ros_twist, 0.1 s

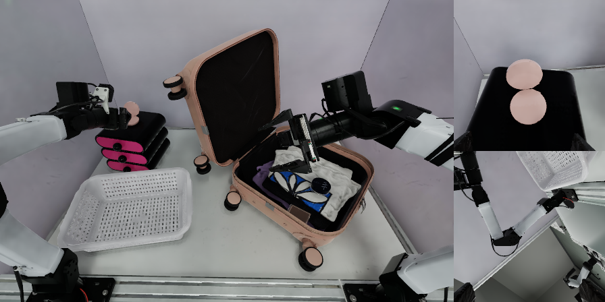R 190 -78 362, -12 94 -33, -54 -34 -77, 85. L 470 397 264, 89 -9 -45, -11 -99 -2, 81. Camera -174 15 670, 75 0 -66, 1 -100 2

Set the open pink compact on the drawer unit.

right_twist: {linear: {x: 0.000, y: 0.000, z: 0.000}, angular: {x: 0.00, y: 0.00, z: 0.00}}
right_gripper: {position: 0.085}
left_twist: {linear: {x: 0.001, y: 0.000, z: -0.010}, angular: {x: -0.02, y: 0.04, z: 0.00}}
left_gripper: {position: 0.082}
